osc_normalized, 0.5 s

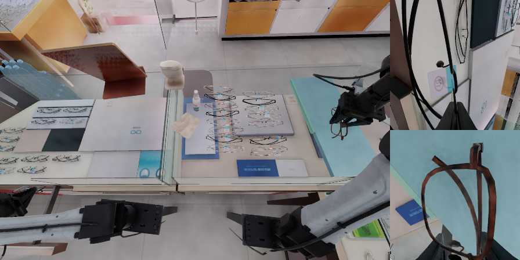R 341 -429 299, -8 5 -100, -35 -94 -2, 31. L 41 687 128, 75 3 -66, 66 5 75, 3. Camera 52 0 767, 43 8 -90, 9 -99 -4

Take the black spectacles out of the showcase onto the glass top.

[-0.030, 0.018, 0.079, 0.006, 0.004, 0.241, 0.46, 0.003, -0.002, -0.001, -0.004, -0.003, -0.002, 1.00]
